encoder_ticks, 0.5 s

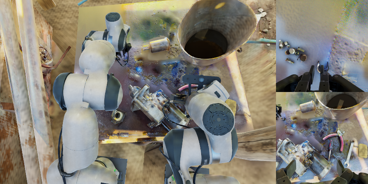R joints 10 -62 5 -163 -1 127 12, 343 -150 388, 44 1 -90, 1 -100 0, 89. L joints -5 44 5 -92 -6 135 -22, 692 202 55, 0 -2 -100, 41 -91 1, 17. Camera 94 3 1139, 32 6 -95, 11 -99 -3
2156,1346,2104,192,2034,3487,2184,89,1986,2543,2101,1000,1981,3583,1792,17

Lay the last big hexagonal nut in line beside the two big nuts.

2156,1346,2104,192,2034,3487,2184,89,2074,2520,2060,958,2037,3604,2095,5
